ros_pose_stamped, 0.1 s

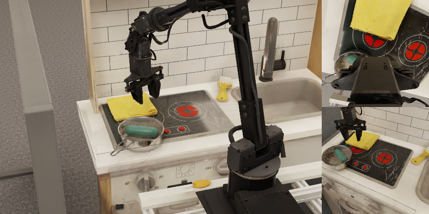R 310 122 78, 0 -4 -100, 39 -92 4, 36. Camera -665 336 640, 83 -21 -51, -25 -97 0
pose: {position: {x: 0.3104, y: 0.1218, z: 0.0784}, orientation: {x: 0.980, y: 0.198, z: -0.003, w: 0.022}}
gripper: {position: 0.0356}

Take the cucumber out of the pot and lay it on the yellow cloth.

pose: {position: {x: 0.2964, y: 0.1300, z: 0.0811}, orientation: {x: 0.961, y: 0.275, z: 0.005, w: 0.014}}
gripper: {position: 0.0355}
